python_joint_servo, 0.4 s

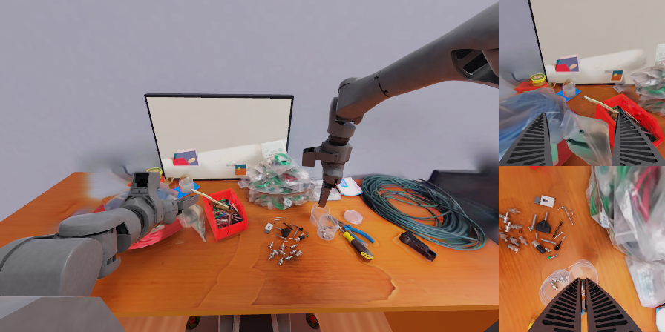R joints 32 -25 -146 -76 67 -37 50, 320 -247 94, 0 0 -100, 95 -31 0, 7. L joints 104 1 -5 -160 -3 79 -3, 252 247 171, 88 -1 -48, 0 -100 1, 119. Base. Camera -240 24 575, 86 -1 -50, -1 -100 1
right.servo_j([0.559, -0.438, -2.543, -1.319, 1.170, -0.651, 0.866])
right.gripper.move(0.007)
left.servo_j([1.810, 0.019, -0.095, -2.798, -0.060, 1.386, -0.046])
left.gripper.move(0.119)
base.move(0.000, 0.000, 0.000)

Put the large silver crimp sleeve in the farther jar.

right.servo_j([0.525, -0.438, -2.544, -1.296, 1.166, -0.644, 0.859])
right.gripper.move(0.002)
